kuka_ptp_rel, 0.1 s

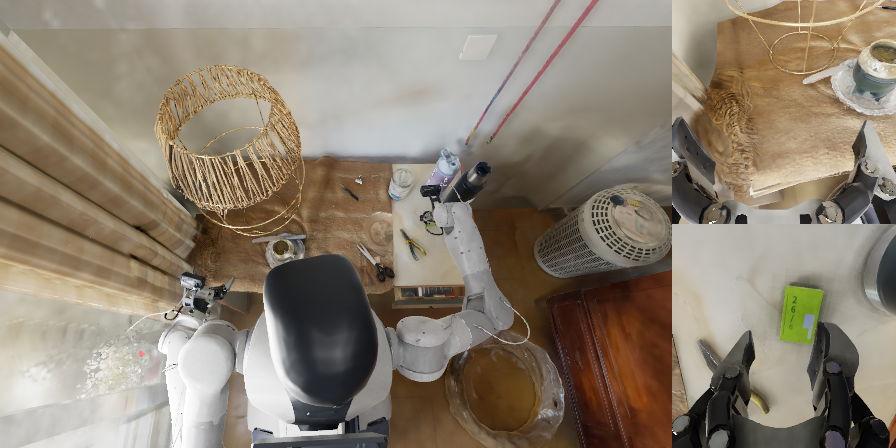R joints -61 -29 59 -88 -28 10 73, 477 -418 49, 34 3 -94, 7 -100 0, 50. L joints 156 -83 -122 -131 68 -34 4, 252 353 163, 93 -24 -27, -25 -97 -3, 126. Camera 0 -28 1268, 35 -2 -94, -2 -100 1

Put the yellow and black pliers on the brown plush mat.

R: PTP_REL {A1 -1.73, A2 1.43, A3 0.00, A4 -2.34, A5 0.92, A6 -2.64, A7 -1.03}
R: GRIP(50.3)
